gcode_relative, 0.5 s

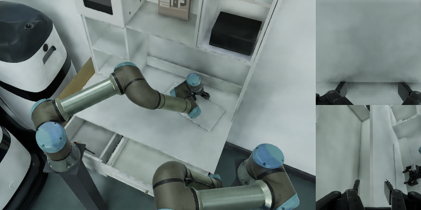R 25 -155 63, 85 23 -47, 51 -17 84, 45. L 643 -222 4, 38 -23 -90, 52 85 0, 88. Camera -522 -57 1482, 58 6 -81, 10 -99 0

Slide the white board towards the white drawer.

T1 G91 G1 X0.0 Y0.0 Z0.0 A0.0 B0.0 C0.0 S46.1
T2 G91 G1 X-24.4 Y16.2 Z-0.1 A-0.1 B0.0 C0.9 S87.5
